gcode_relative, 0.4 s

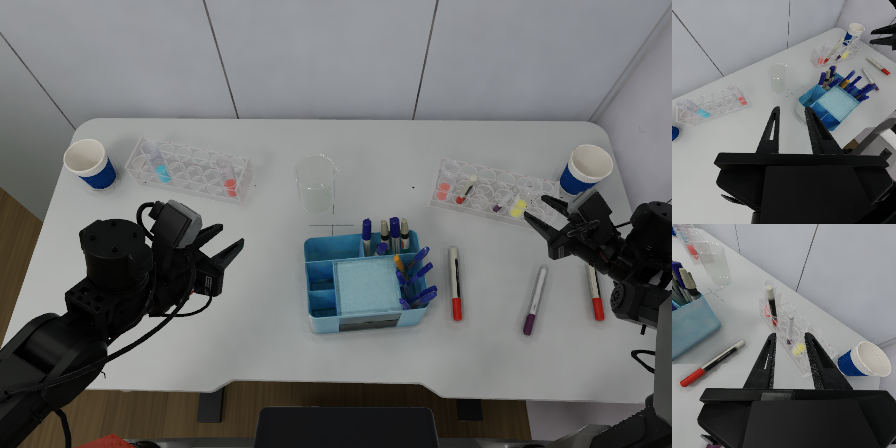R 391 -328 148, 77 56 -32, 63 -75 20, 35. L 285 154 252, 75 -52 -42, -57 -82 1, 32. Camera 5 -5 853, 45 1 -89, 1 -100 -1

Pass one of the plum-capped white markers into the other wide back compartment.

T1 G91 G1 X4.3 Y0.7 Z-1.6 A0.0 B-0.6 C-0.4 S35.5
T2 G91 G1 X0.0 Y0.0 Z0.0 A0.0 B0.0 C0.0 S32.2
